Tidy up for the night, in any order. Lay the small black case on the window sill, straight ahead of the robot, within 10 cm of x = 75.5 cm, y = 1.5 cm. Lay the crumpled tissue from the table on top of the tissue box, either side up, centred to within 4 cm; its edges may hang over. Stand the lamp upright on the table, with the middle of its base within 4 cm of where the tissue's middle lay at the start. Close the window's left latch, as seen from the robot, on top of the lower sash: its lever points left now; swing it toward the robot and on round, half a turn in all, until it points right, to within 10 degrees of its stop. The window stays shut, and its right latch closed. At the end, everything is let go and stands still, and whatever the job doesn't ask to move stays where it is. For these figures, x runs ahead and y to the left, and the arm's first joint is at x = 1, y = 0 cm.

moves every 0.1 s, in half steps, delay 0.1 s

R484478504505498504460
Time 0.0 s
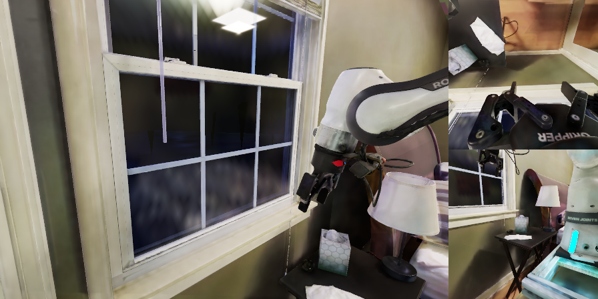C512 R556570386484598514421496438088e644481289

R465458508507496508460
R439422513512492514460
R416394517517490518460
R403378519519490522460
R399372520520488523460
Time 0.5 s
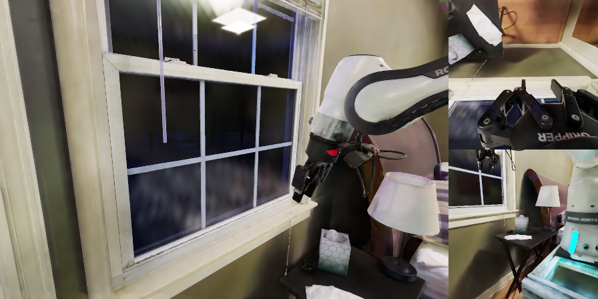C512 R547559388477595521424496435045e644481289

R397374521518488524460
R396376523518488524465
R396378526518488524476
R394380527517488523486
R392382528519486522500
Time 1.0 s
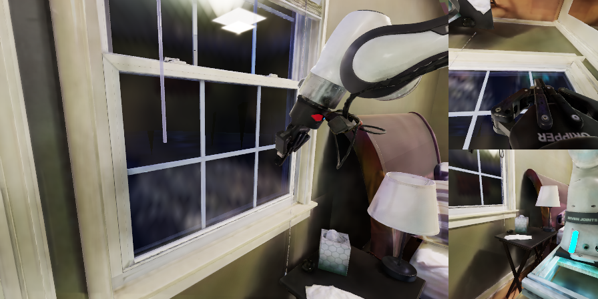C512 R531535391462587531429494430000e643481290

R389382530519486522500
R389382530519486522500
R389380530519486522500
R389380530519484522500
R387378531519484522500
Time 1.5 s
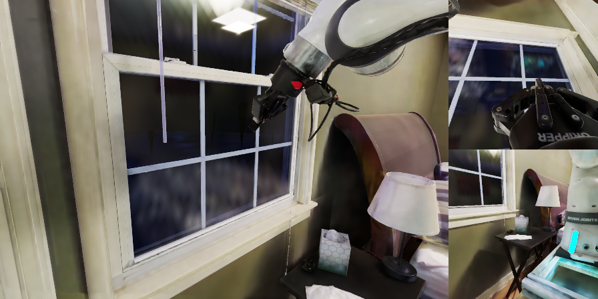C512 R513513395449576539434494425000e638480295

R388378533519484522500
R386378534519484522500
R385376532519484522500
R385376532520484523500
R385374532520486523500
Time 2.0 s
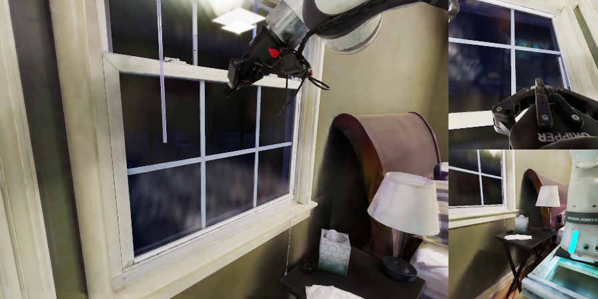C512 R496491399436564543441495420000e629481303

R385374532520486523500
R383374533522486522500
R383374533522484522500
R382372536523486521500
R383372537523486521500
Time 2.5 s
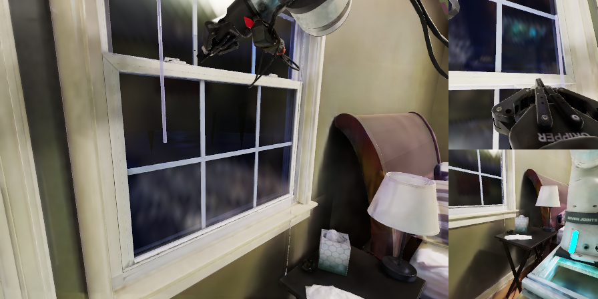C512 R479470402425549545447497415000e618483312

R410406532518490515500
R439442527512494509500
R463470520509496504500
R480482513507498501500
R486486508506498499500
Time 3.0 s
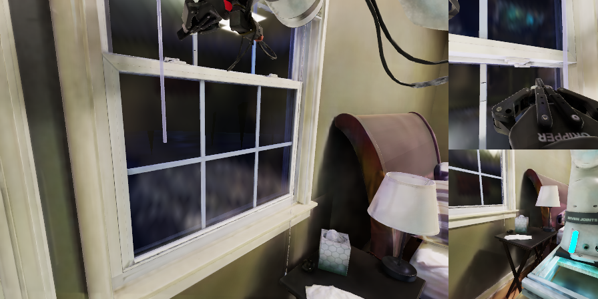C512 R469459406420541544451498413000e608488319

R490488503506498499500
R492494502
R495500503
hold
hold
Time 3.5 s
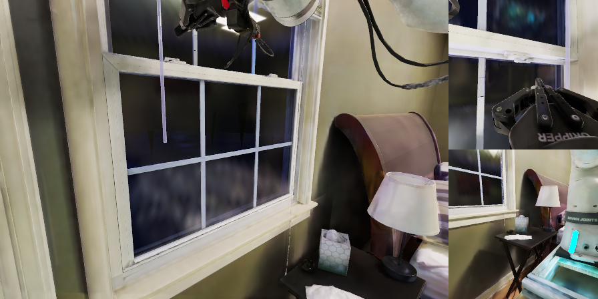C512 R467458406420539545451500413000e606489321

hold
hold
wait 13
R487510514
R470522528499500498500
R458528539
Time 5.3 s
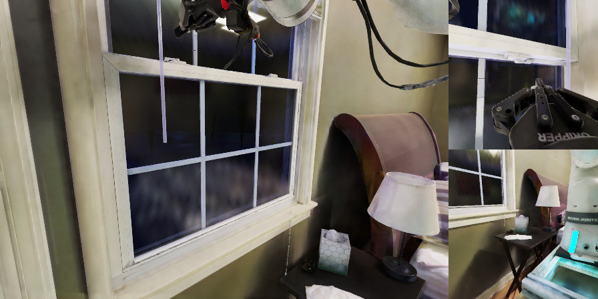C512 R467459407420541544451500413000e605490322

R449528549
R448522547
R455512539
R462504530
R468500525
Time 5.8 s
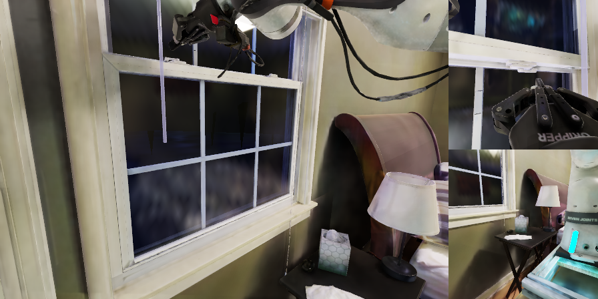C512 R461465413421542544451500413000e599495326

R470498521
R472500520
R474500519
R475504521
R477506520
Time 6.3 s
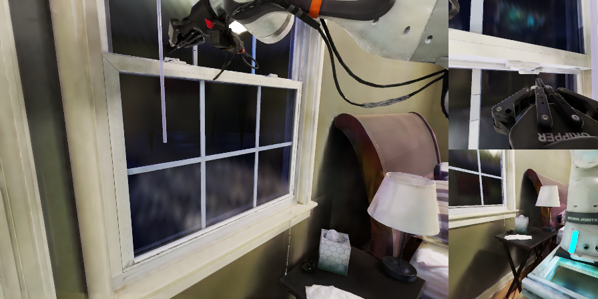C512 R458466415421542544451500413000e595498329

R479504516
R483500511
R487496510
R488496507
R490496506
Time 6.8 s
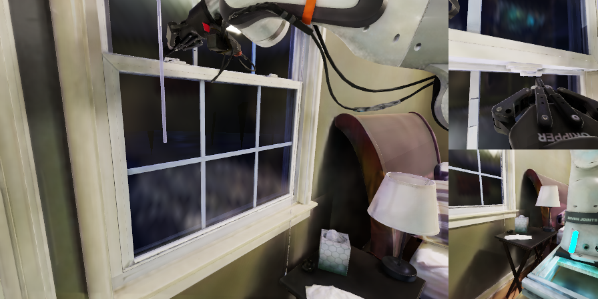C512 R457467417421542544451500413000e593500331

R490498506
R490498508
R494500506
R496500505
hold
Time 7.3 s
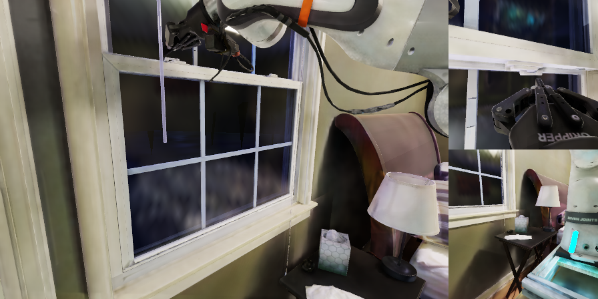C512 R455467417420541544452500412000e591502332

hold
hold
R504500500
hold
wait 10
R502514499496500497500
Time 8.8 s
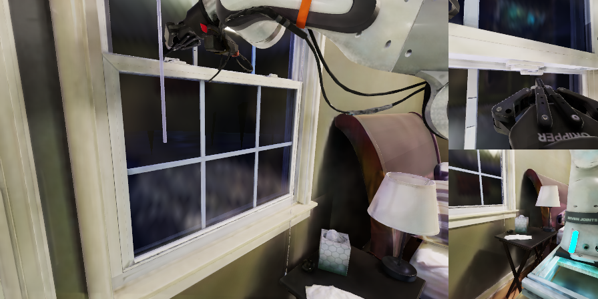C512 R455466418420540545451501413000e591502332

R502526499494500494500
R502538499493500492500
R502544499493500492500
R502552499492500490500
R502562499490500487500
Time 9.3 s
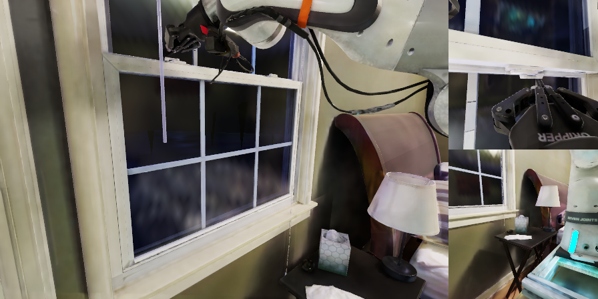C512 R456468417421543544452501413000e592501331

R499564503491500489500
R498568501490500487500
R498572501490500487500
R501568497491500489500
R504562491492500490500
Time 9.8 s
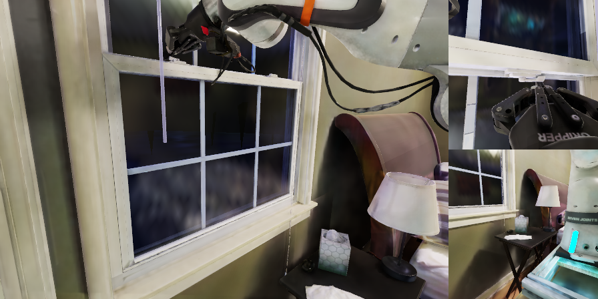C512 R456470416422545544452501412000e593500330

R504558491492500490500
R504552486492500493500
R504544486493500495500
R504542486493500495500
R501542490493500495500
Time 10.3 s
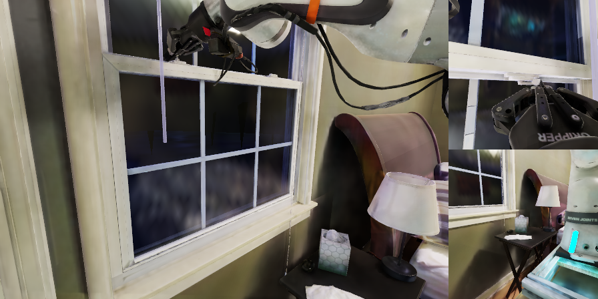C512 R458471414423546544452502412000e596497328

R499542494493500495500
R495542496493500495500
R495540498494500497500
R495540498494500497500
R496540500494500497500
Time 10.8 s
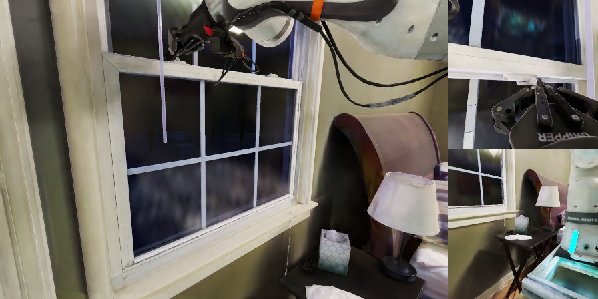C512 R459471413423546544452502412000e597496327

R496540500493500495500
R494540501493500495500
R494540501493500495500
R495536498494500497500
R495530496495500498500
R496524493496500500500
R497520490495500503500
R497512490497502506500
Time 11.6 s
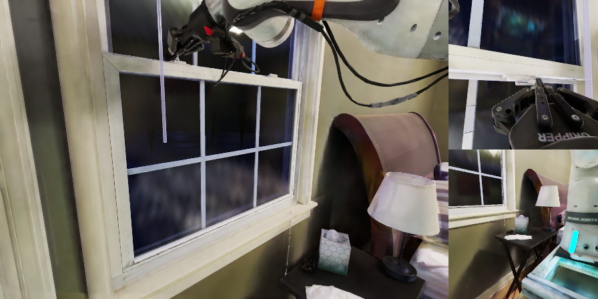C512 R459472412423546543452502412000e598495327

R498508492497502506500
R501500493499502507500
R502494492500500509500
R504488491502500512500
R504486491502500512500
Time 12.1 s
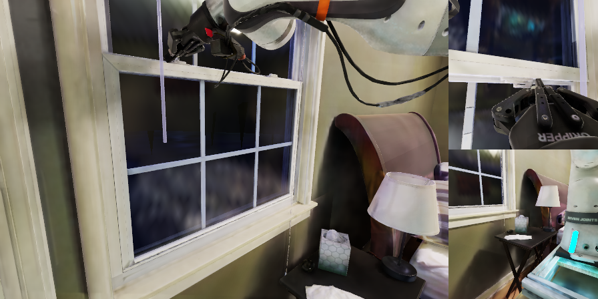C512 R459472411422545544452502412000e600493325

R509486495501500513500
R514488501501500513500
R516490505502500515500
R515492506503500514500
R513494507504498511500
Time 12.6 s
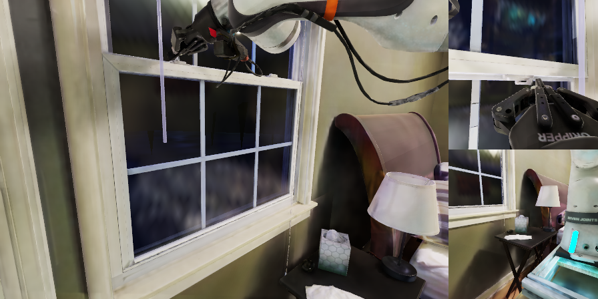C512 R461471411420540545451501413000e603491323

R514494508504498511500
R514494513504498511500
R515494515504498511500
R512496514506498510500
R512494514506498510500
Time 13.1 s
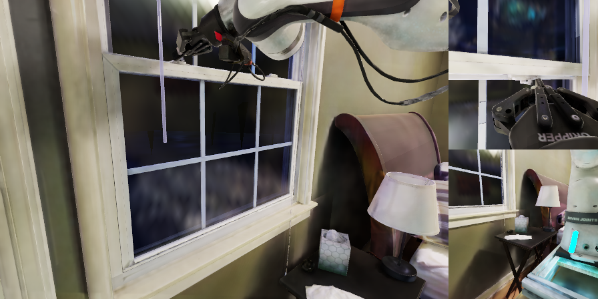C512 R464471413419536546451500413000e606489322

R511494512506498510500
R513494511504498511500
R513494511504498511500
R512492509504498511500
R512490509505500509500
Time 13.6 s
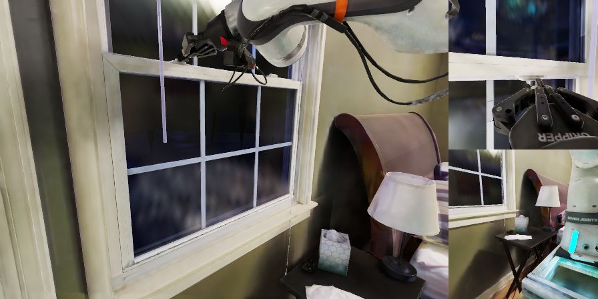C512 R467471415417532546451500413000e608488321

R513490511505500509500
R514488513503500510500
R515488515504498511500
R512488514503500510500
R512488514504500507500
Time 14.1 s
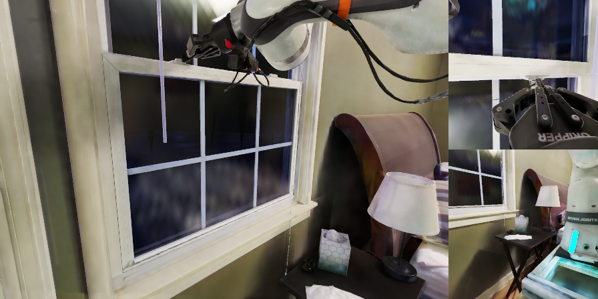C512 R470471417416529546451500413000e609488321

R510488515504500507500
R510486515504500507500
R509486516502500508500
R508486518501500506500
R506488519501500506500
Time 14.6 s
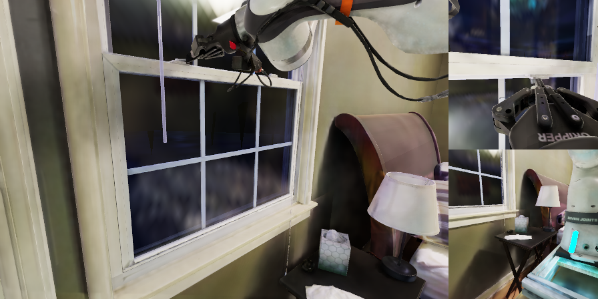C512 R472470419416529547451501413000e610487321

R504488520501500506500
R500488521
R495488524
R490488519501498506500
R485488515501496506500
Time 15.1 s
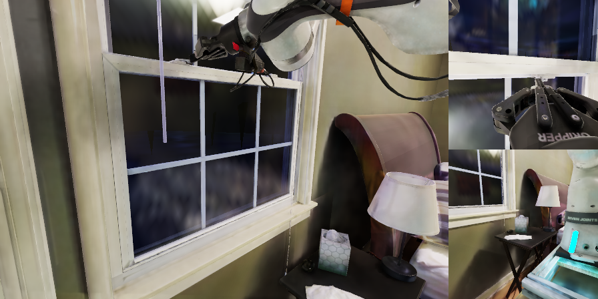C512 R474470422417528548450501413000e611487321

R480488513501496506500
R477488513501496506500
R477486513501496506500
R476484514501496506500
R475484516501496506500
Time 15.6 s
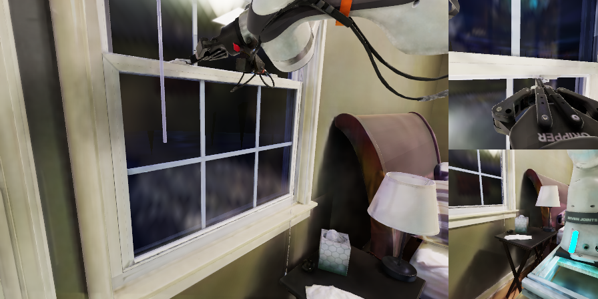C512 R474471423417528548450501413000e611487321

R475484516499498507500
R473486517499498507500
R473486517499496507500
R471486518499496507500
R471486518498496505500
R470486517500496504500
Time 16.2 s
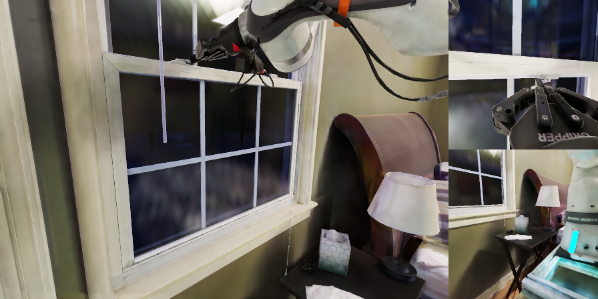C512 R474471424417528548450501413000e610488322

R470486517500496504500
R470488517500496504500
R470488517
R470488517
R472488516
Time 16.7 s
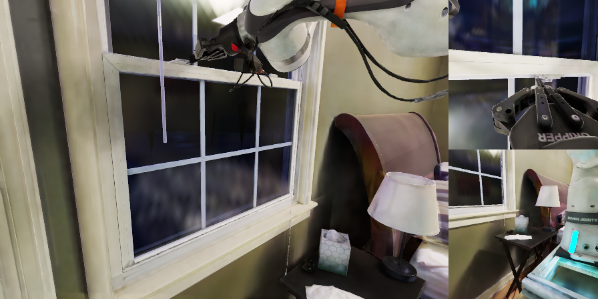C512 R473470425417528548451501413000e609489323

R472488516
R473488513
R473488513
R474488510
R474490510
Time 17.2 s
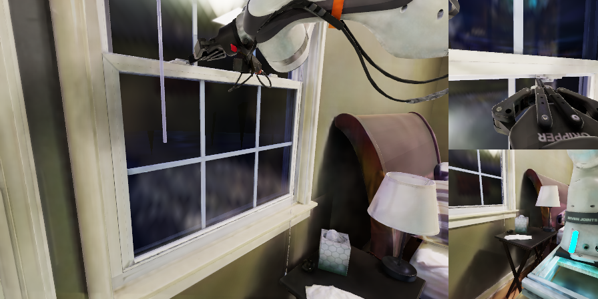C512 R473470426417528548451500413000e608489324

R475490509
R475490509
R477488508
R500500500500500500500
hold
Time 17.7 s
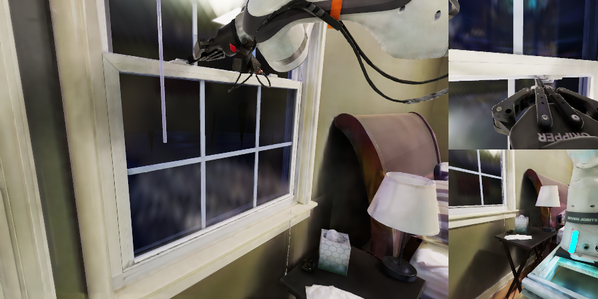C512 R472471426416529547451501413000e609489323

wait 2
R523500485
R549500468
R575510458497504499540
R599510452497508502540
R613514448497510502540
R597516455498510501540
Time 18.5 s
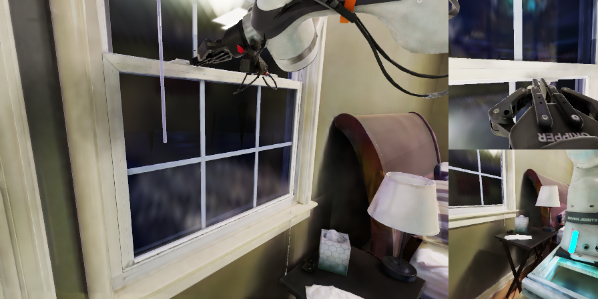C512 R480473422417531547451499413021e614486318

R593532469496516500540
R591546482492522502538
R591560491488526502528
R577546494490522503519
R574546498490524503509
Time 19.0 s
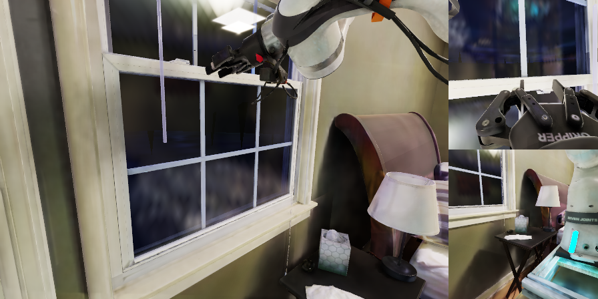C512 R492484419422536551443495418069e622482309

R572548501490528503500
R575556507488532502500
R562544504490526503500
R562544504491526505500
R563544506490528506500
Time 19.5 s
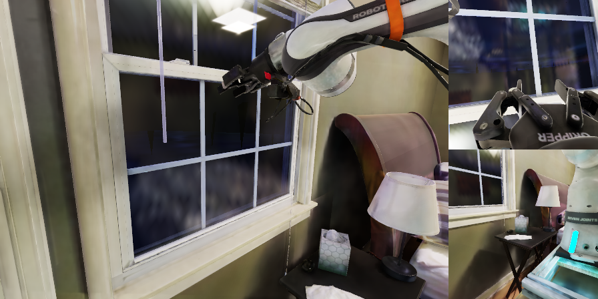C512 R501497422431543558432489427069e625481305

R567552506489530504500
R557538503491524505500
R559538504493524504500
R559542504491526505500
R564550508490530503500
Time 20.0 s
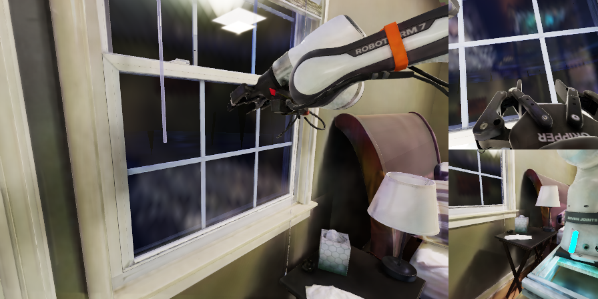C512 R509509424440550563423484439069e626481302

R555536504493526504500
R555540504493526504500
R555542504491526505500
R561552507490528503500
R552538503492524502500
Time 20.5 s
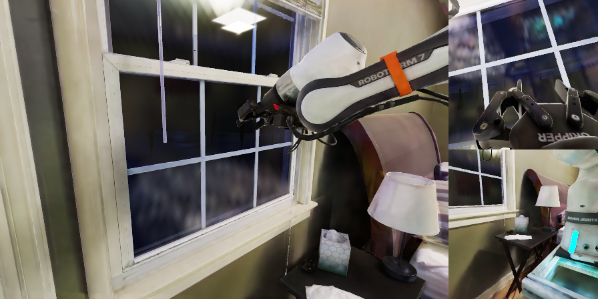C512 R518522427450556566414480452069e625481300

R553540505492526502500
R556542506491528500500
R561552507488530500500
R550538504491524500500
R551540506491526500500
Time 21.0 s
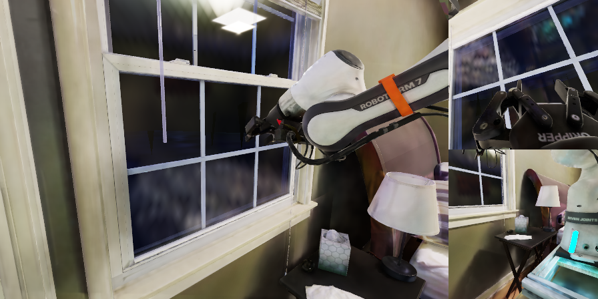C512 R526535430460563567409478466069e623481300

R554544507491528500500
R558554509488530500500
R547540506493524499500
R548542508493524499500
R547546510491526500500
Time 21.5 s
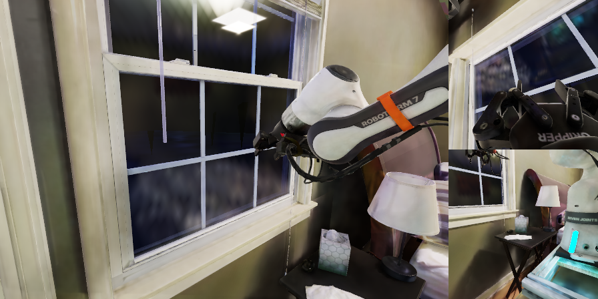C512 R535547432471569566404477481069e622481301

R551556513488530500500
R539542513492524502500
R537546514492524502500
R539552517489526501500
R545560519487528501500
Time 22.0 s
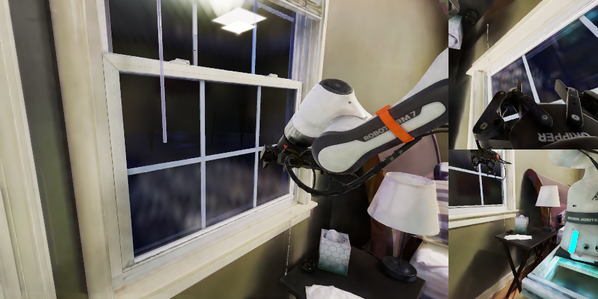C512 R544559434482575563402479498069e621482303

R532546516490522503500
R533546518490522503500
R534550520489524501500
R538558520488528502500
R525542520490522503500
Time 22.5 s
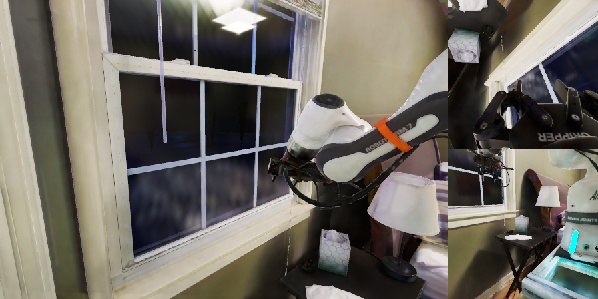C512 R553573436493581558403482514069e622482310

R524542523490522503500
R526546527490524503500
R532554528488526502500
R519542526490522506500
R520546528490522506500
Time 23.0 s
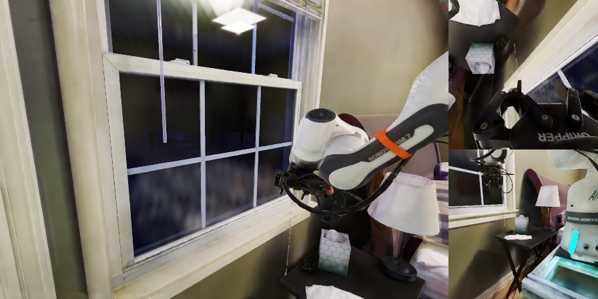C512 R562586438502586551405486529069e626484320

R525550529489524504500
R534558532488526502500
R522544527490522503500
R518550529490522503500
R520554528490524503500
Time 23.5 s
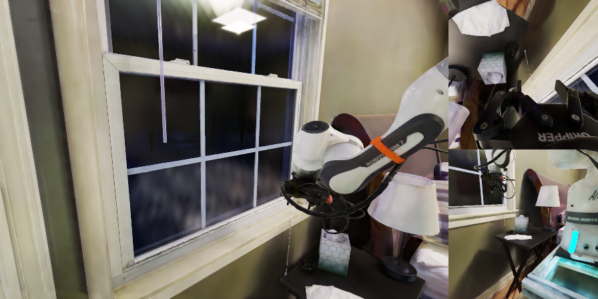C512 R570597440510590542410490543069e631487332

R525562529488526502500
R517548527490522503500
R516552528492520502500
R517558530492520502500
R519568530492522502500
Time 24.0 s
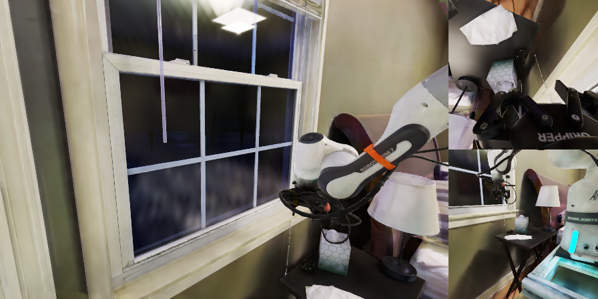C512 R577610443515593532416495555069e633492342

R511552528495518503500
R510558531497516502500
R510562531497516502500
R513570532496518500500
R505556529498514501500
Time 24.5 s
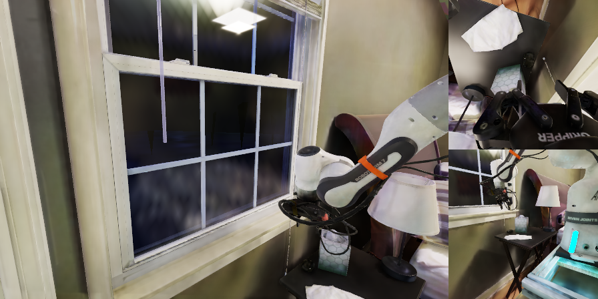C512 R583624445518595525422499563069e635499351

R503560530498512501500
R502566533501510502500
R502572533501510502500
R499560530501508502500
R492554532504506503500
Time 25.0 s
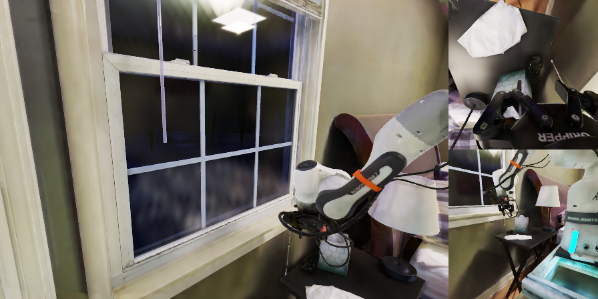C512 R587638446521596520425503566069e634506359

R488544532505506504500
R486538533507504505500
R485530531507504505500
R484524529507502505500
R483518528507502505500
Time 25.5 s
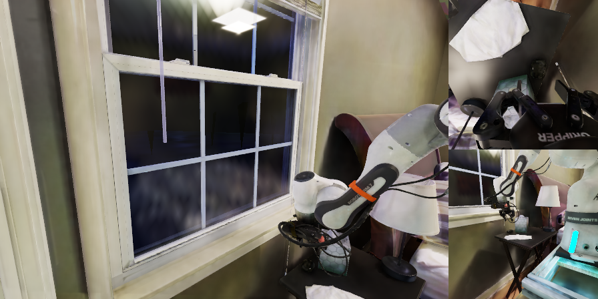C512 R588647448522596518426505567069e634512364

R482514526508502507500
R482510526508502507500
R484510525508502507500
R484510525508502507500
R482506526508502507500
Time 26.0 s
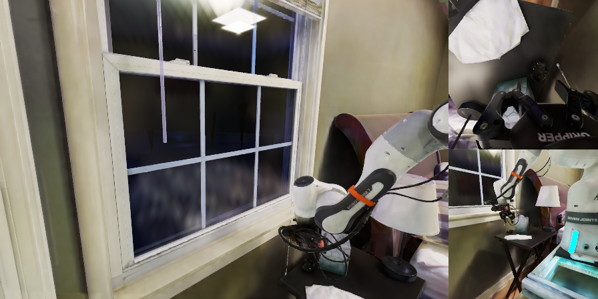C512 R589651448522596518426504567069e633515366

R481500524508502507500
R480496522507502505500
R482492521507502505500
R482490521507502505500
R484490520507502505500
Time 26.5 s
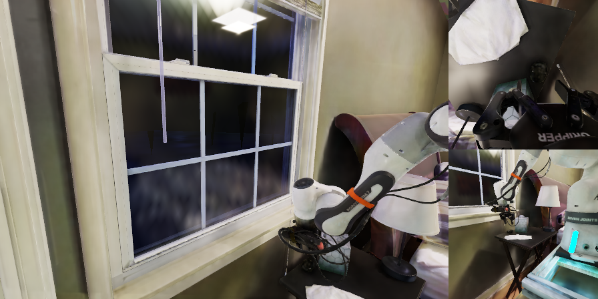C512 R588653449522596519426504568069e633516367

R486492517506502506500
R491494509
R496496505
hold
hold
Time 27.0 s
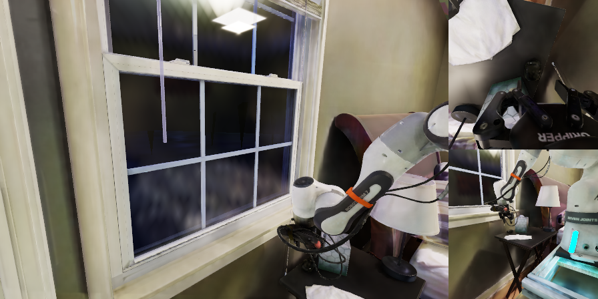C512 R586652452520596521427500568069e632516367

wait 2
R505520502500498500500
R510542506
R514564508499496498500
R513576511
R510574515500494500500
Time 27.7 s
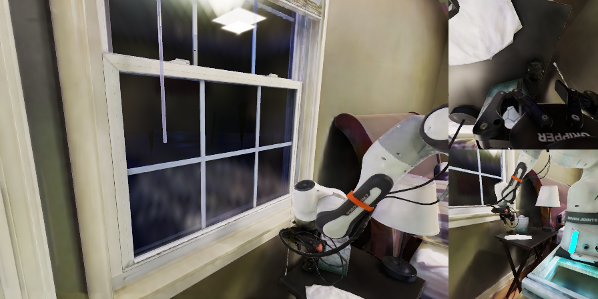C512 R589657452520596521426501567069e631519368

R505564518
R503552517
R502540515
R499532514
R499528514
